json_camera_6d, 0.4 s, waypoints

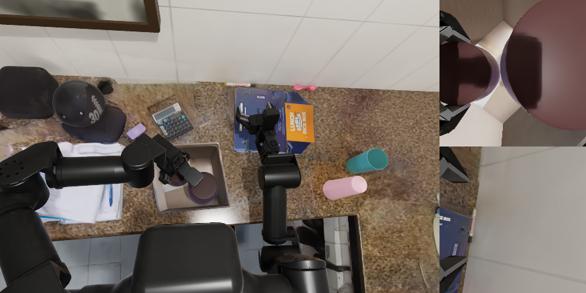R 120 -161 919, -20 -84 50, 98 -14 16, 107. L -159 88 913, 1 36 93, -62 74 -28, 92. Camera 992, 11 -28 -96
{"right": {"position": [0.120, -0.161, 0.919], "rotation": [0.064, -0.518, -0.853, 0.977, -0.140, 0.158], "gripper": 0.107}, "left": {"position": [-0.159, 0.088, 0.913], "rotation": [0.786, 0.574, -0.230, -0.618, 0.736, -0.277], "gripper": 0.092}}

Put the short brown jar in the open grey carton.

{"right": {"position": [0.120, -0.161, 0.919], "rotation": [0.064, -0.518, -0.853, 0.977, -0.140, 0.158], "gripper": 0.107}, "left": {"position": [-0.160, 0.094, 0.924], "rotation": [0.785, 0.574, -0.232, -0.620, 0.733, -0.281], "gripper": 0.104}}
